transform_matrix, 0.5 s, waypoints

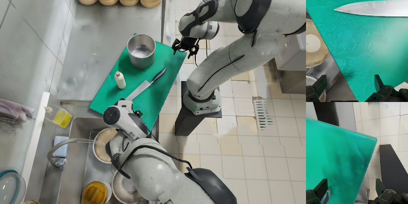R 86 -570 85, 23 18 -96, -97 12 -21, 88. L 350 -144 73, -12 -19 -98, -72 -66 21, 88. Camera 232 110 1079, 1 -35 -94, -100 -4 0
right matrix: -0.079 -0.970 0.229 0.086 -0.975 0.122 0.184 -0.570 -0.206 -0.209 -0.956 0.085; gripper: 0.088
left matrix: 0.687 -0.717 -0.121 0.350 -0.725 -0.664 -0.185 -0.144 0.053 0.215 -0.975 0.073; gripper: 0.088

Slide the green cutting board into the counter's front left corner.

right matrix: -0.079 -0.972 0.222 0.085 -0.975 0.121 0.185 -0.573 -0.207 -0.202 -0.957 0.076
left matrix: 0.687 -0.719 -0.101 0.357 -0.724 -0.666 -0.180 -0.152 0.062 0.197 -0.978 0.072
